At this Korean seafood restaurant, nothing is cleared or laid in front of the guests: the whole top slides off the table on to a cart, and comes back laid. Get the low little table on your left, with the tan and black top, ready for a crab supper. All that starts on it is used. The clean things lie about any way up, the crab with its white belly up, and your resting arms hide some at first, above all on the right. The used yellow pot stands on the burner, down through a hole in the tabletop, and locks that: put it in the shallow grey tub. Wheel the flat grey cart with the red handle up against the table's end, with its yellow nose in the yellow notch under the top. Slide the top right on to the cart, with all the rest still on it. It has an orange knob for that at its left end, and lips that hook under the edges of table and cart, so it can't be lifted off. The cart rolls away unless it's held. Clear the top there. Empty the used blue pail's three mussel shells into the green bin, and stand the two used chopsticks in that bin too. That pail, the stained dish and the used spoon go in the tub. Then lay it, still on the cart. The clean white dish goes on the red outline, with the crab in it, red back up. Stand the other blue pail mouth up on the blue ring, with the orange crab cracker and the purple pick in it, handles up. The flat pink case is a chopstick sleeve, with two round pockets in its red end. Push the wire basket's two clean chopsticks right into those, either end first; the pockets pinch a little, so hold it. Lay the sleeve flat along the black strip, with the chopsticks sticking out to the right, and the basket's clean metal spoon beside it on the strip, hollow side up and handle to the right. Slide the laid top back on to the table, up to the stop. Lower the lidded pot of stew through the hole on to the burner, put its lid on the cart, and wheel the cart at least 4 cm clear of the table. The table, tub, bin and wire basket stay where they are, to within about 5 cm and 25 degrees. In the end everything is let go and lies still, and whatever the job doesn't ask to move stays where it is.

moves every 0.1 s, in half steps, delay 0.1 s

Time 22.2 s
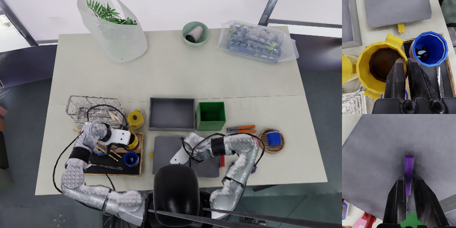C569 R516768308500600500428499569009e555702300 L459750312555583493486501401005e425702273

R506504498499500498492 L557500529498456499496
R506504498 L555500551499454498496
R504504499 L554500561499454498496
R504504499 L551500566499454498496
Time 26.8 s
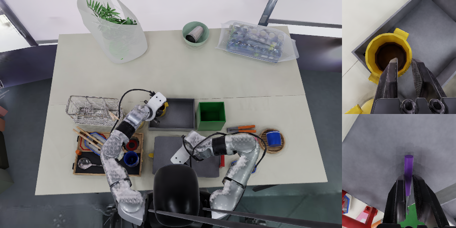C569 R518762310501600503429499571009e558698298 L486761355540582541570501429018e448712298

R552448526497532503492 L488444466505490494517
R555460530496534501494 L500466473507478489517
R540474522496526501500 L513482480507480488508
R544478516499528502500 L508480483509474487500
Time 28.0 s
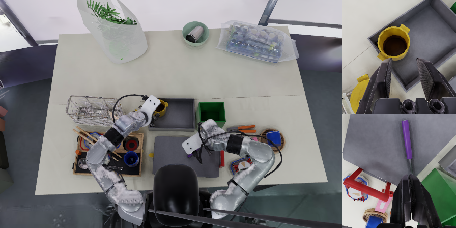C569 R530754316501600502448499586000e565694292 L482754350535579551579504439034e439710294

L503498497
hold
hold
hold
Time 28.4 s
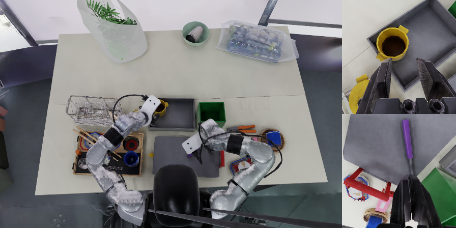C569 R530754316501600502449499586000e564694292 L483754350536579551579503439034e438711293

R486506494500490500535 L491500490501484498500
R471512486500480500535 L484500480505470494500
R460518478498472501524 L483496472506462492500
R458520477498470501506 L490488474507460489500
R475540485500480500500 L488486474507458489500
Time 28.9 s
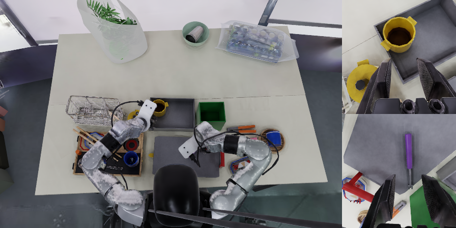C569 R524756313501600500438501578034e562696295 L478755346525577559591502458034e435715289

R489560493501490502500 L488488472507458489500e486552473
R499566498 L483490472507458489500e500588473
R499562502 L480482475512458490500
R499538504502498499466 L467470481517458493500
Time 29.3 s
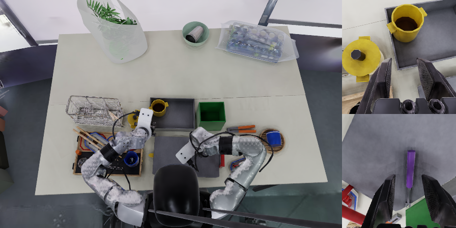C569 R522766311500600499434501575035e560700297 L476757340513575565599497483034e433725283

R501516502502498499466 L462470478519458492500
R502506499501498498481 L455478468519462488500
R503506495499498498492 L452484458521464485500
R503506495499498498492 L439480462527476486500
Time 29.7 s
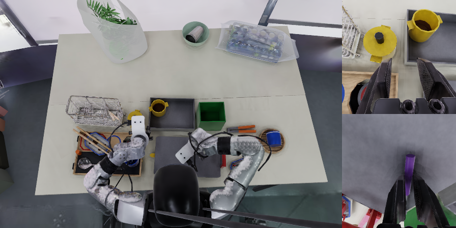C569 R522768313500600501434499575010e560701298 L467755333500569572599492508034e431734273

R503506495499498498492 L435476465531488486500
R502506493 L438472473532494488500
R500506494 L443468477534506488500
R500506494 L437468479536514489500
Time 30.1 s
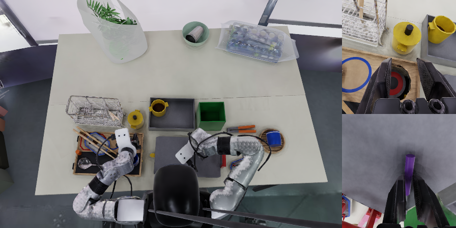C569 R522768313500600502434499575010e560701298 L455754326501559581597481513034e426733254

R500506494 L443470484533514492500
R502506493 L440468487534516494500
R502506493 L434474482533518492500
R502506493 L437484479526514496500
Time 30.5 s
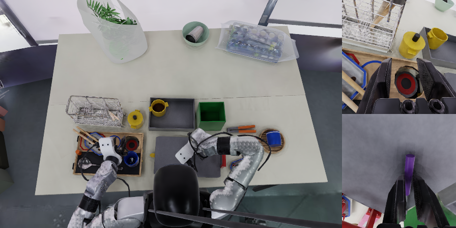C569 R522768313500600502434499575010e559701298 L444751322513544589596472500034e426730238

R502506493 L439484478525516499500
R502506493 L436490473522518498500
R502506493 L433496470520516496500
R502506493 L430500467509514503500
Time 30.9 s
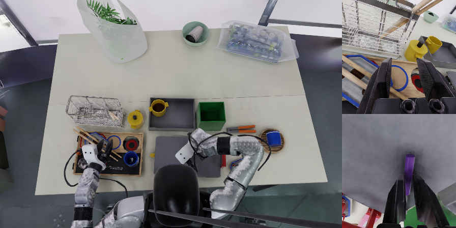C569 R522768313500600502434499575010e559701298 L433748319523529593594469486034e428729231

R502506493 L427506463500512513500
R502506493 L425508464492512517500
R502506493 L425510466484510524500
R502506493 L430512467476506526500
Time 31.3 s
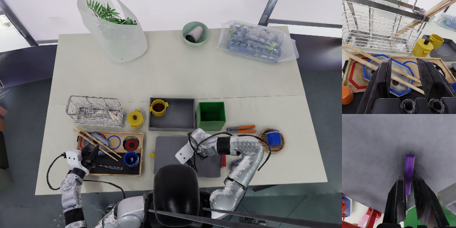C569 R522768313500600502434499575009e559701298 L420748314528532591595476479034e427726231

R502506493 L453512474479504521500
R502506493 L460512477478502519500
R502506493 L462512478479502521500
R502506493 L460512478477500521500e493480506
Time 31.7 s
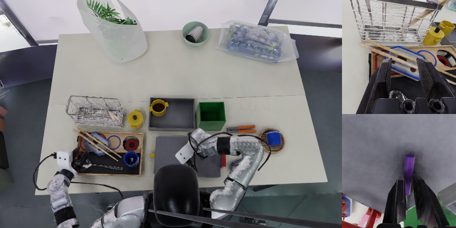C569 R522768313500600502434499575009e559701298 L412749310525545586597486479034e425721233

R502506493 L475512485485500513500
R502506493 L476512484486500510500
R502506493 L479510485487500512500
R502506493 L479510485485500513500
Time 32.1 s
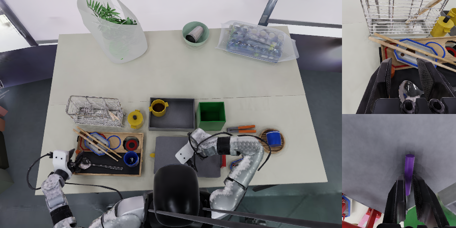C569 R522768313500600502434499575009e559701298 L408750309522552583598492479034e424719234

R502506493 L481510485487500512500
R502506493 L479510485486500510500
R502506493 L479510485486500510500
R502506493 L481510487488500510500
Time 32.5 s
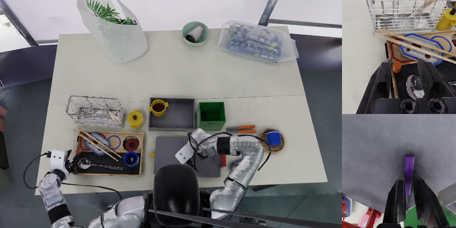C569 R522768313500600502434499575009e559701298 L405750308519558580598497479034e423717235

R502506493 L488510487492500507500
R502506493 L493508490493500504500
R502506493 L495508491495500504500
R502506493 L496508493
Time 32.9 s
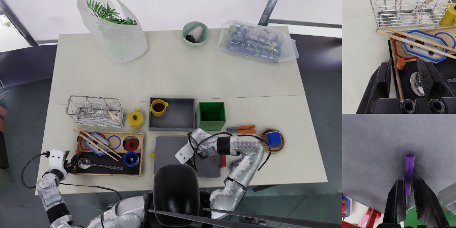C569 R522768313500600502434499575009e559701298 L404750307518560578598498479034e423716235

R502506493 L497508490
R502506493 L497508490
R502506493 L498504494
R502506493
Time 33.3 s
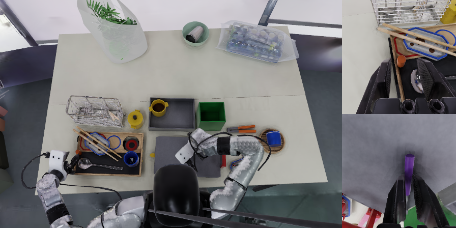C569 R522768313500600502434499575009e559701298 L404751306517561577598499480034e423716235

R502506493
R502480493
R502454493
R519438509498512501492
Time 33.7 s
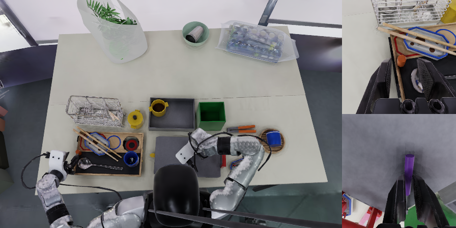C569 R523765313502600502435500576009e561700297 L404751306517561577598499480034e423715235

R536436523497524503492
R553448530497534503492
R555456532499536502492
R540470523499526502492
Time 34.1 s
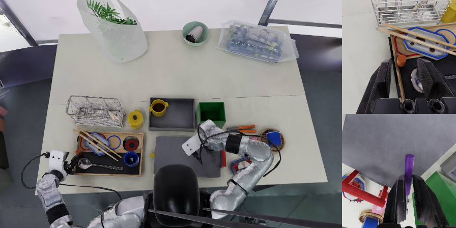C569 R533755317502600501450501587009e565695292 L404751306517561577598499480034e423715235

R542476517501530502492
R554480513501536504492
R567484507501544502492
R569490500501544502492
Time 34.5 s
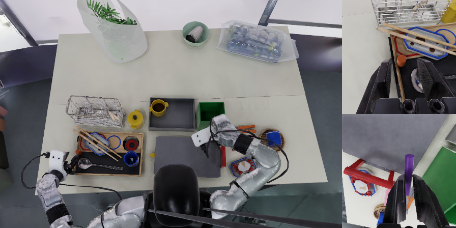C569 R542751320501600501469499595009e570694287 L404751306517561577598499480034e423715235

R571498492498544501492
R571502487498546501492
R571502487498546501492
R571502487499546502492
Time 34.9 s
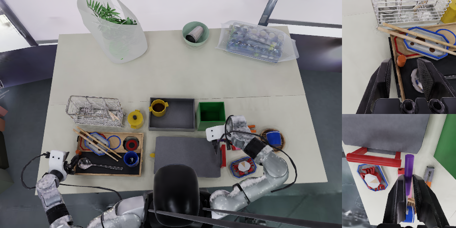C569 R556751319502600501497499600009e574694280 L404751306517561577598499480034e423715235

R571502487499546502492
R571504487498546501492
R573508485500546500492
R574512482500546500492
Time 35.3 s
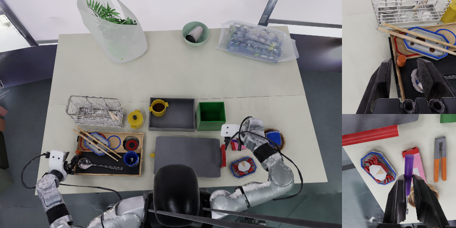C569 R569751316502600500525500597009e577694274 L404751306517561577598499480034e423715235

R572520475500546500492
R569528471500544500492
R548524478499530502492
R540532473499526502492
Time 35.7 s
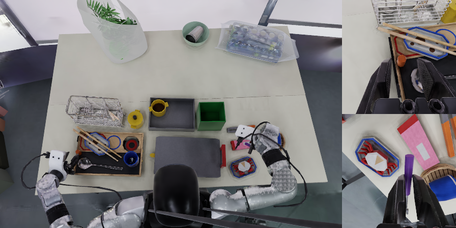C569 R581755312502600499550500587009e579695270 L404751306517561577598499480034e423715235

R540542467501526502492
R546548459500530500492
R541552463501526502492
R533550469501520502492
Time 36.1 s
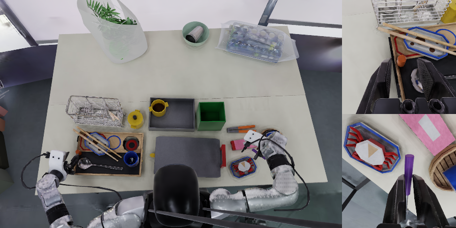C569 R588763305502600498562500578009e580696267 L404751306517561577598499480034e423715235

R526544476501516502492
R521536479500514500492
R512524486500510500492
R506524492
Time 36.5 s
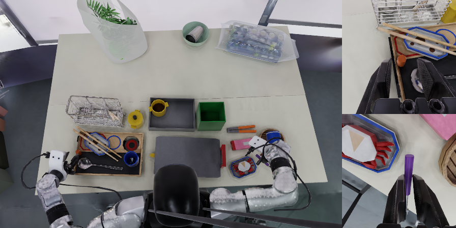C569 R592769302501600499568500573009e580697267 L404751306517561577598499480034e423715235

R505524494
R503524495
R503520495
R503520495
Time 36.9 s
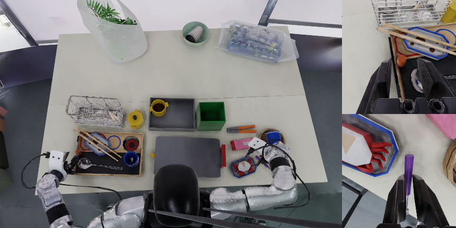C569 R592773302501600499569500573009e580698269 L404751306517561577598499480034e423715235

R503520495
R505520494
R505516494
R505510494500502500516
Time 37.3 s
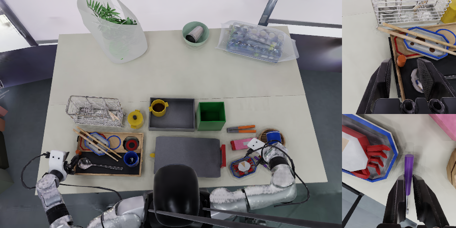C569 R592776302501600499569500573009e580699270 L404751306517561577598499480034e423715235

R504506493500502500516
R504504493498502501512
R503504491
R503504491
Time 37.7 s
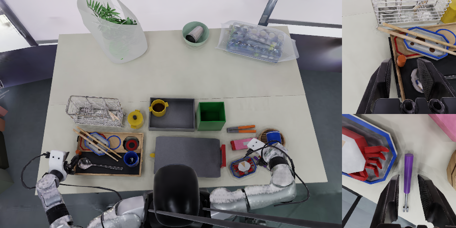C569 R592776302501600500568499573024e580700270 L404751306517561577598499480034e423715235

R502504493
R503502495
R501500498
R501500498
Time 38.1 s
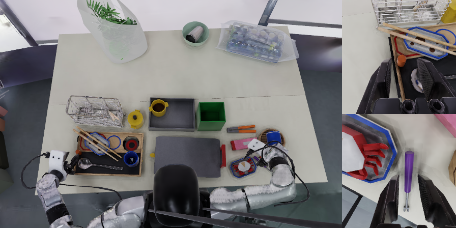C569 R593776302501600499569500572024e580699270 L404751306517561577598499480034e423715235

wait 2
R500474500
R500448500
R488452514506484500517
R473472529509466503517
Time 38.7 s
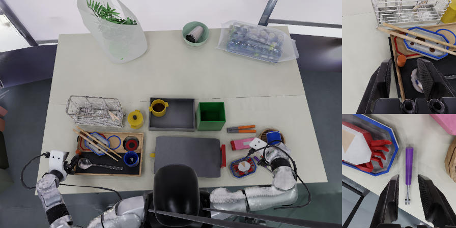C569 R592770301500600500569500572032e580698268 L404751306517561577598499480034e423715235

R463484538512454505508
R461482545516452504500
R459480545516450506500
R459480545516452506500
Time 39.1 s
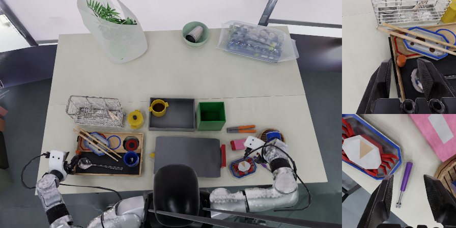C569 R586768307496600506548497588040e580697267 L404751306517561577598499480034e423715235

R458480542516452504500
R458480542516452504500
R456478536516450504500
R456478534516450504500
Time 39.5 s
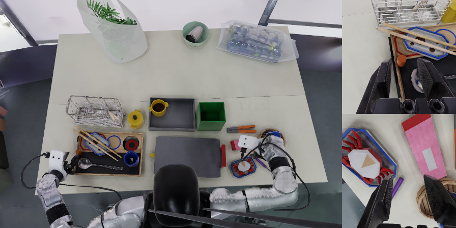C569 R579766313490599512523491597040e580697267 L404751306517561577598499480034e423715235

R457476530516450504500
R454476526514450504500
R455474524514450504500
R454474522516450504500
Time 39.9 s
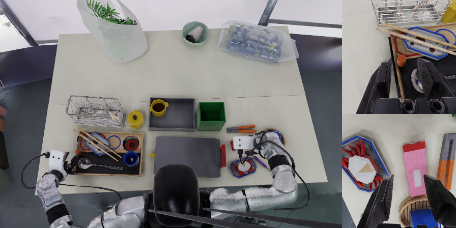C569 R572762316483597515495484599040e580697268 L404751306517561577598499480034e423715235

R455474518515450502500
R454474514515450502500
R455474509513450502500
R456476505513450502500
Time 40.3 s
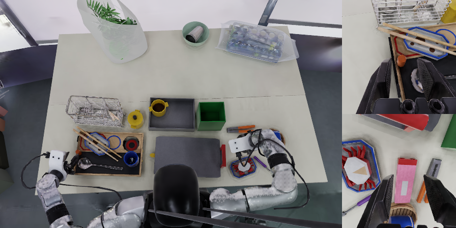C569 R565759317477596515469478592040e579696269 L404751306517561577598499480034e423715235

R457476502513450502500
R459476502513450502500
R460476499513450502500
R462474497513450500500
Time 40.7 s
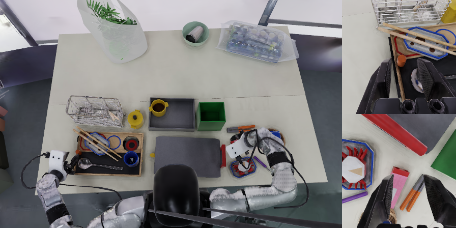C569 R559756316472595513444473578040e579696270 L404751306517561577598499480034e423715235

R465476494513450500500
R466476491513448500500
R469478488513450500500
R473478485513450500500
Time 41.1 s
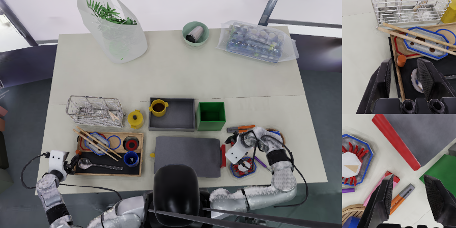C569 R555753313469594510424469558040e579696270 L404751306517561577598499480034e423715235

R474480483512450498500
R478480482510450499500
R482486489508466500500
R485486490508468500500
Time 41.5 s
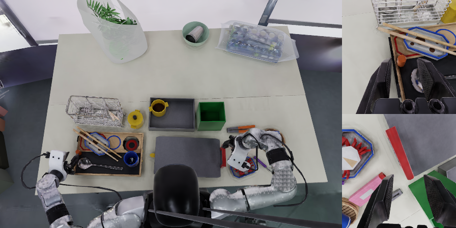C569 R552751310467594505412468535040e579695271 L404751306517561577598499479034e423715235

R486486489508470500500
R486486488508468500500
R488490493506478500500
R488490495506478500500
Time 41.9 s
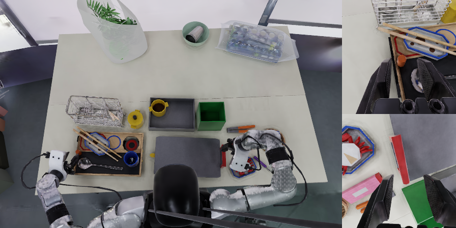C569 R551750307467594503408468521040e579695271 L404751306517561577598499479034e423715235

R488488493506476500500
R486486489506472500500
R487488491506474500500
R490492495504482501500
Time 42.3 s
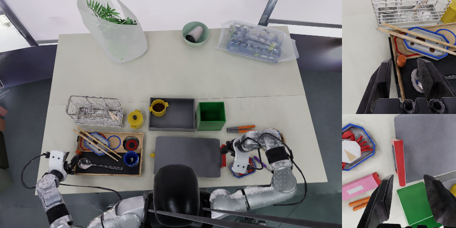C569 R550749305467595501406468508040e578695271 L404751306517561577598499479034e423715235

R492494500504490501500
R492494502502494501500
R493494504
R493494504
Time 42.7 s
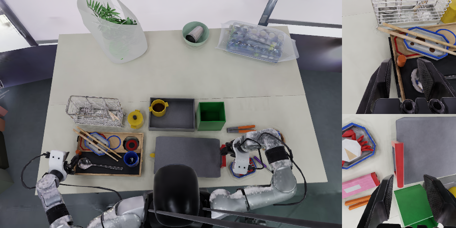C569 R550749305468595500405468505040e578695271 L404751306517561577598499479034e423715235

R493494504
R495496504
R494498502
hold
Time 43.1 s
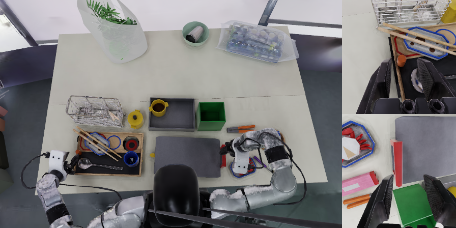C569 R549748305467595500406467504040e578695272 L404751306517561577598499479034e423715235

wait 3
R499528504502502501500
R500558506
R506554507
R504548507
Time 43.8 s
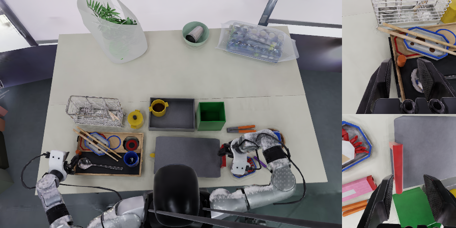C569 R548755306466594501406466504040e578696272 L404751306517561577598499479034e423715235

R506550505
R507540502502500499461
R507518502504500499461
R507506502501500498476
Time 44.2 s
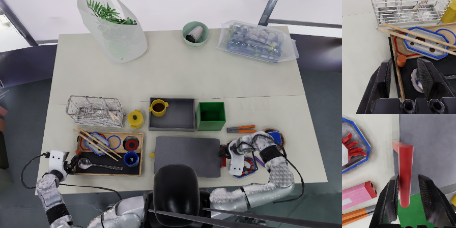C569 R548761306465594502406465503015e578698274 L404751306517561577598499479034e423715235

R504504501501500498486
R504504499499500498486
R506502498499500498486
R506502498
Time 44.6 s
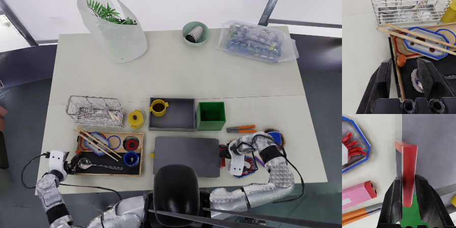C569 R548761306465594502406465503015e579698274 L404751306517561577598499479034e423715235

R504502499
hold
hold
R486502502
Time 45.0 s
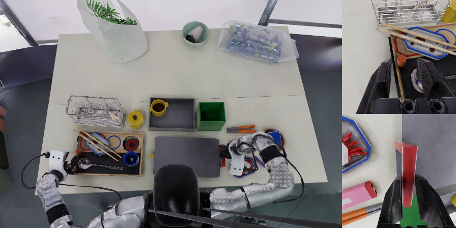C569 R548761306465594502406465503015e578698274 L404751306517561577598499479034e423715235

R468502505
R456502507
R458502506
R472502504
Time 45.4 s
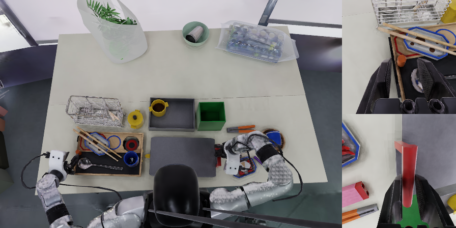C569 R542761307465594501406465502015e578698276 L404751306517561577598499479034e423715235

R478502502
R480502502
R480502502
R488502503
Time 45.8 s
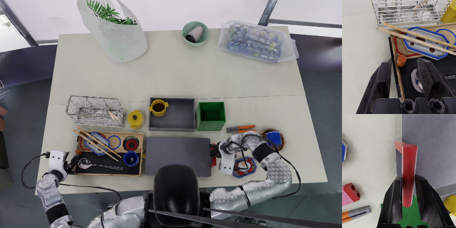C569 R539761307465594501406465502015e577699277 L404751306517561577598499479034e423715235

R488502503
R486502502
R484502503
R484502501
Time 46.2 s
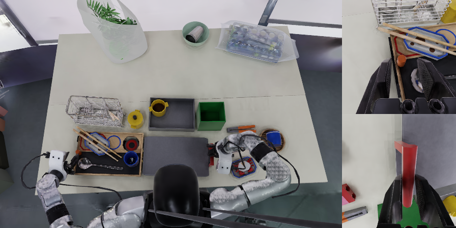C569 R537761307465594501406465502015e577699278 L404751306517561577598499479034e423715235

R490502501
R494502500
R494502500
R494502500
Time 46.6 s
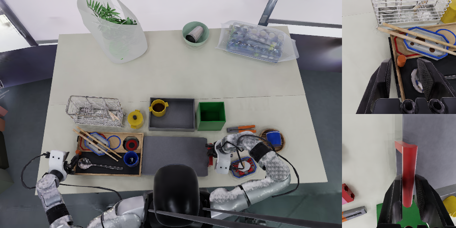C569 R536761307466594502406466502015e577699278 L404751306517561577598499479034e423716235

R494502500
R494502500
R494502500
R494502500
R494502500 L503528512
R494502500 L507556523
R494502500 L505556517
R494502500 L503558512
R494502500 L505558515
